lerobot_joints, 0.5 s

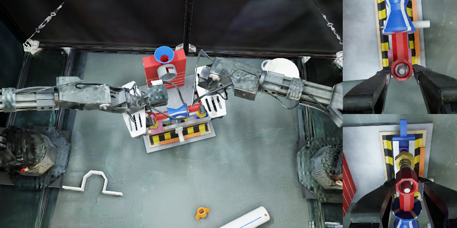R joints -21 14 -4 1 76 143, 150 -53 155, 1 4 -100, -96 -28 -2, 26. L joints 15 -9 30 2 40 -2, 106 99 152, 13 -45 -89, -96 -27 0, 27. Camera -180 24 943, 36 2 -93, 5 -100 0
{"right_j1.pos": -21.4, "right_j2.pos": 14.4, "right_j3.pos": -3.6, "right_j4.pos": 1.0, "right_j5.pos": 76.4, "right_j6.pos": 142.9, "right_grip.pos": 44, "left_j1.pos": 15.3, "left_j2.pos": -9.2, "left_j3.pos": 29.7, "left_j4.pos": 1.8, "left_j5.pos": 40.4, "left_j6.pos": -2.4, "left_grip.pos": 45}

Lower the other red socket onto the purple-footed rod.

{"right_j1.pos": -21.7, "right_j2.pos": 16.0, "right_j3.pos": -1.6, "right_j4.pos": 1.2, "right_j5.pos": 73.4, "right_j6.pos": 142.4, "right_grip.pos": 0, "left_j1.pos": 16.1, "left_j2.pos": -7.8, "left_j3.pos": 31.4, "left_j4.pos": 1.5, "left_j5.pos": 37.2, "left_j6.pos": -1.8, "left_grip.pos": 0}
